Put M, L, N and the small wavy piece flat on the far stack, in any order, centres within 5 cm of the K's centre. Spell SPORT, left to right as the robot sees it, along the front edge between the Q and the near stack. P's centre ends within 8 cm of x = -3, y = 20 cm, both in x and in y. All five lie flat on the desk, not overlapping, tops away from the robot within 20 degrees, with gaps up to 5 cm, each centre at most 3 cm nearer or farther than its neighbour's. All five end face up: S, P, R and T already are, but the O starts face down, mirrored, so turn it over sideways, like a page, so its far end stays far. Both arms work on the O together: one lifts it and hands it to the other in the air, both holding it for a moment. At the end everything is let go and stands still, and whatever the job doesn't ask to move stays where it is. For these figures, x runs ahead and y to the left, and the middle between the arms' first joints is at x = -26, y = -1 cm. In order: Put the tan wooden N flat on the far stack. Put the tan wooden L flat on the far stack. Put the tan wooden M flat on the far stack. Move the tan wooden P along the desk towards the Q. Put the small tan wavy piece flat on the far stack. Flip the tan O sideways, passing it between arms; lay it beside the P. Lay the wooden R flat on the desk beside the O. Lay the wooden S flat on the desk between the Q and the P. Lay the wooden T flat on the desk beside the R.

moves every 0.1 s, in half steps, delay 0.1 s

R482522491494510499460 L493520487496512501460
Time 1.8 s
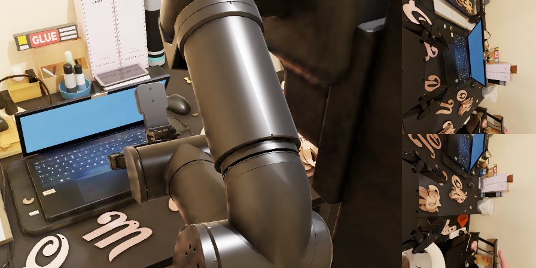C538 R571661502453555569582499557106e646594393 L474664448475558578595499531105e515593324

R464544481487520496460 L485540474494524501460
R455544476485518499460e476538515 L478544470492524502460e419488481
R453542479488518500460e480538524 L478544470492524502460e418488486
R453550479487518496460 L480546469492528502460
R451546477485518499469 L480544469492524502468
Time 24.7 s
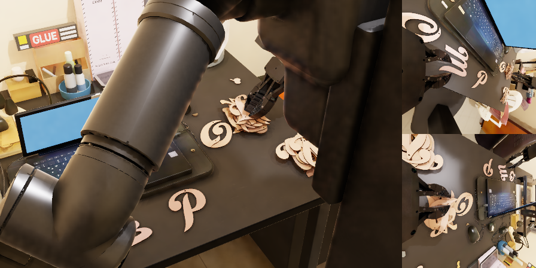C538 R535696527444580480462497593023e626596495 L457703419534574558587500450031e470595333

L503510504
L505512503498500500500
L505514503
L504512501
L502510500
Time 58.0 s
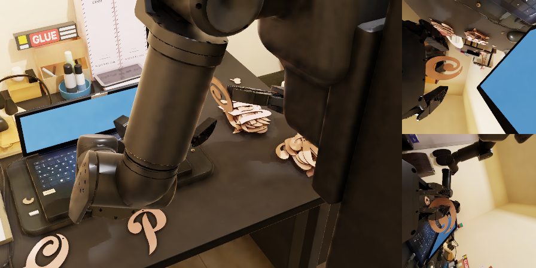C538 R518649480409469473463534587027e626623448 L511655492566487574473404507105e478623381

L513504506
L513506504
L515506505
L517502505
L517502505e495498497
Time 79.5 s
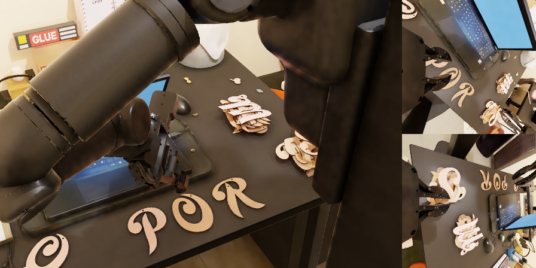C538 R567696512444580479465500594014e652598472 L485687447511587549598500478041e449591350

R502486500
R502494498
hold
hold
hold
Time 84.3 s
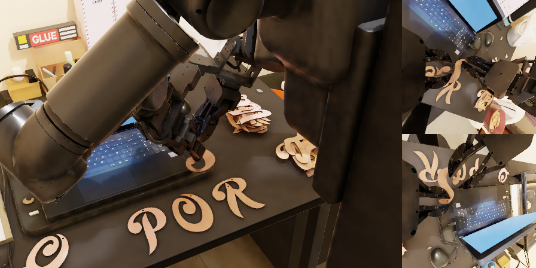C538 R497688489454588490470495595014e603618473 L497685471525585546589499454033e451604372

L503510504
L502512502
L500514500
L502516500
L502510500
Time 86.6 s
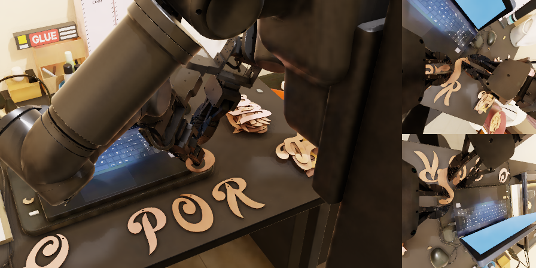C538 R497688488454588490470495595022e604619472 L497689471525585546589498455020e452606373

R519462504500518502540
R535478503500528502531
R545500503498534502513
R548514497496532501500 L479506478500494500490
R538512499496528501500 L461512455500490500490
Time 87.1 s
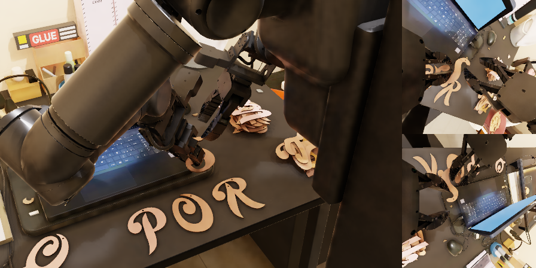C538 R505684491451587503493493600061e609622465 L496689471524585547590499456020e452605370

R532508498498524500500 L454518440498490500490
R535508499498524500500 L460516441498490498490
R534508497498526502500 L458514441500488498490
R535510499498526502500 L458514441500488500490
R534512497496526501500 L457518437498488500490
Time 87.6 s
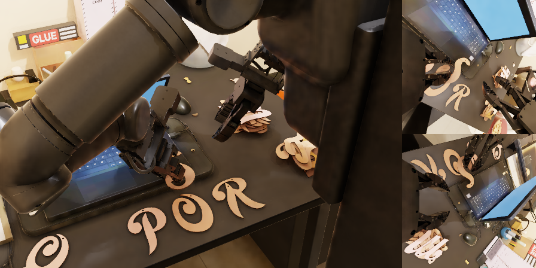C538 R513685493451586513515493599061e613625452 L484692457519585550594500465020e448595359

R536510499496526501500 L455520437498488498490
R535508499498526502500 L453520438498488498490
R536510499498526500500 L453518438498488500490
R534510497496526501500 L455518437498488500490
R535508499498524502500 L455520437498490500490e495464474
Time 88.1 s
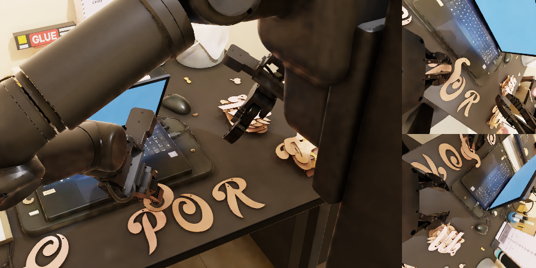C538 R521686494455586523537494593061e614626438 L472696443514585552596501474020e445585351

R536510499498524502500e509496451 L453520438498488500490e496466478
R536510499498526500500e505496454 L451518438498488500490
R535508501498526500500 L451518438498488498490
R535510499496526503500 L453520438498490498490
R538510499498528502500 L453522438498490500490
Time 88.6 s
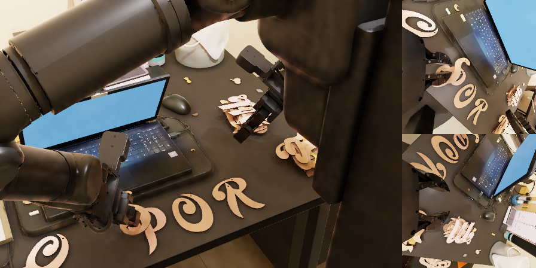C538 R529688495459585533557496582061e614625427 L460700430509584553598501482020e443577348

R536510499498526500500 L461520447498490500490
R519506494498514500500e508496490 L480512469498494500490e503494493
R507504496e520502517 L492504489e503500495
R507500505e516502519 Le502500498
R522502508500514500500 L486512480
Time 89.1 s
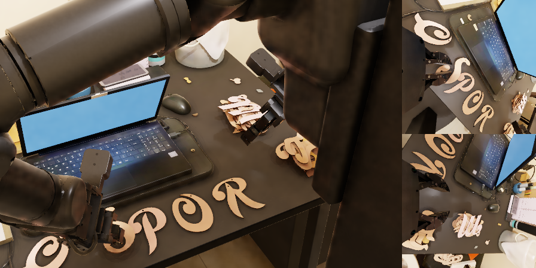C538 R533689495463585537566496575061e614624421 L455702423506585553599501486020e443574347

R522502506500514500500e501496484 L488512480e504502497
R511506496498506500500e509498496 L493510485e502502498
R504502497e512500510 L504502497e502502500
R523504504500516500500 L488512482
R522502506500516500500e501496485 L488512482e503504495
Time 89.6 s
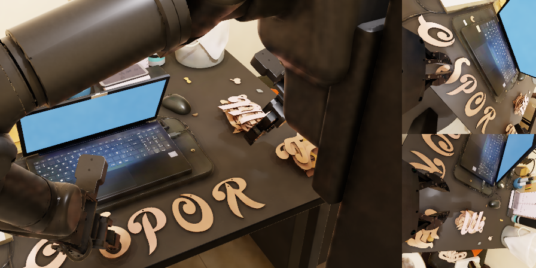C538 R537689497466585541573496568061e616624420 L452704421507584553599501486020e443574346

R511506496498508500500e512498500 L493510485e502502498
R504502501e515500513 L504502497e502500498
R522504506500514500500 L502506498
R522504506500514500500e503496485 L502506500e506508497
R513506495498506500500e512498498 Le504504497
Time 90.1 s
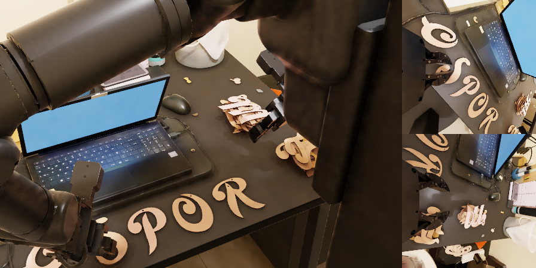C538 R541690497470585543579497561061e616623418 L451706418506585552599501487020e444575346

R504502497e516500511 Le500502500
R523506504500516500500 L500506500
R522504506500516500500e504496487 L500506498500500500514e506508497
R513506493498508500500e513498502 L502504498500500498510e504504497
R525508501500516500500 L500502498500500498508
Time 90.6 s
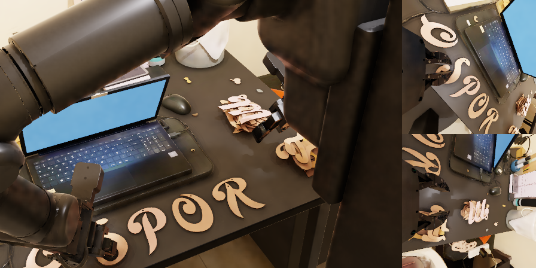C538 R543690497472585545584498555061e618622416 L451706419507585553599501486027e444576345

R523506502500514500500e506496489 Le500502500
R513508493498506498500e515498503 Le500502500
R525508503500516500500
R519506504500514500500e507496493 Le500500500
R513508493498506498500e515498505 Le500500500
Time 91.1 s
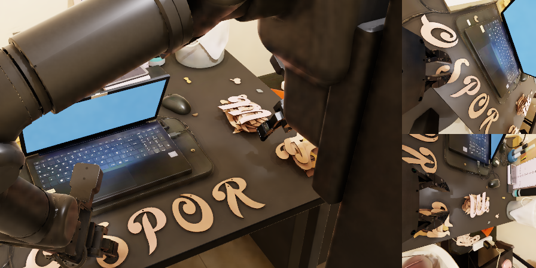C538 R548691498478585548590499543061e620621415 L451706418507585553599501486029e444576345

R525510501500516500500
R517506503500514502500e509496494 Le500500500
R529514494496522501500
R537518503500522500500
R534524497498518500500e520494498
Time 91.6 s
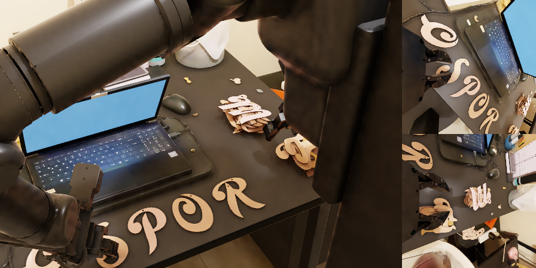C538 R553693500484584552596500529061e621620413 L451706418507585553599501486029e444576345

R532522496498510498500e533496514
R524516499500506498500
R516512499500506500500
R515514495498506500500e523498514
R516512497498506500500e531498522
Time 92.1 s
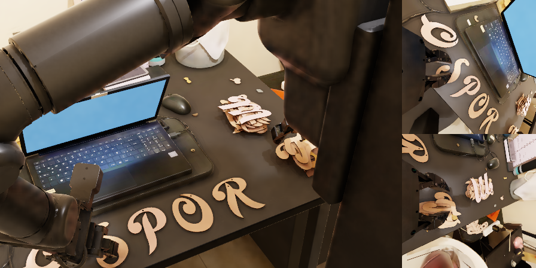C538 R559696500488584552598501521061e625619413 L451706418507585552599500486029e444576345

R516512499500504498500
R510510500500504500500
R508508498e522498520
R505506495e523498522
R502504498
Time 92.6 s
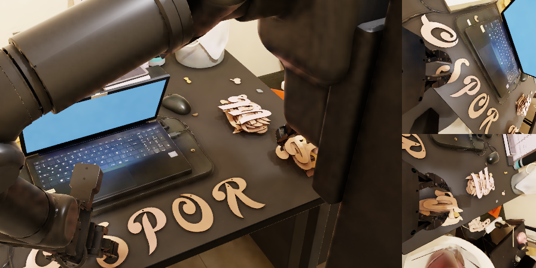C538 R562698500490584553598500518061e630619417 L451706418507585552599500486029e444576345

R497502496
R500500498
hold
R500506500498502502500
R498512502495502505500
R501514504495502507500e517500525
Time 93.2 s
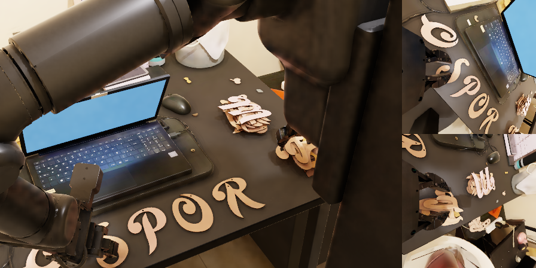C538 R561699500489585551598502518061e632619419 L451706418507585552599500486029e444576345

R502512508495502507500e525498532
R505516507497500505500
R501514506495500505500
R501510504
R501506506e512498518
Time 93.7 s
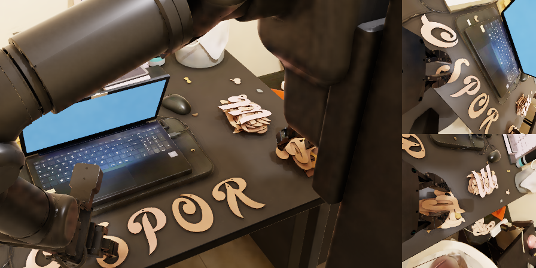C538 R561703501485587548598508516061e635618423 L451706418507585552599500486029e444576345

R500506502e516496517
R502508500
R500500500
hold
hold
